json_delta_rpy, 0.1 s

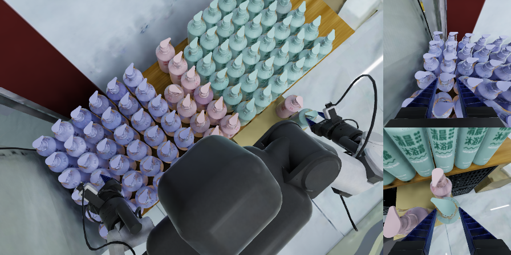R -62 -573 67, 67 -19 -71, -27 -96 0, 55. L 330 240 260, 80 7 -59, 9 -100 0, 49. Camera 119 -17 1230, 12 -12 -99, -69 -72 0

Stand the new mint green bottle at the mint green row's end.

{"right": {"position": {"x": 1.5, "y": 0.3, "z": -1.4}, "grip": 0.54}, "left": {"grip": 0.49}}
